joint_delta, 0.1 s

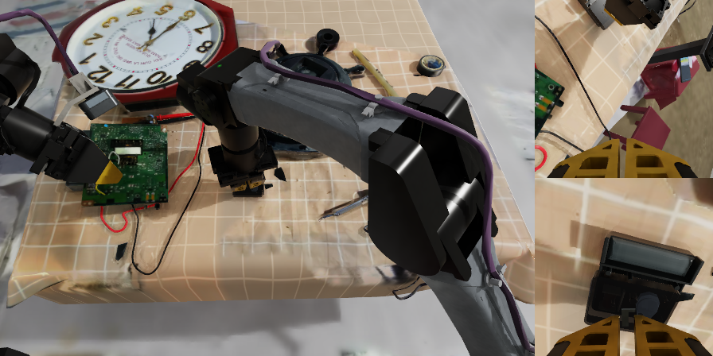R joints 46 140 122 -73 0 31, 325 29 35, -1 -1 -100, 26 -97 1, 5. L joints 3 100 78 -82 44 47, 274 209 159, -13 -70 -70, -58 -52 63, 0. Camera 44 -8 550, 49 0 -87, -1 -100 0

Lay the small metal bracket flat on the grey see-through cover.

R497503494509503495495 L500499500500500500500
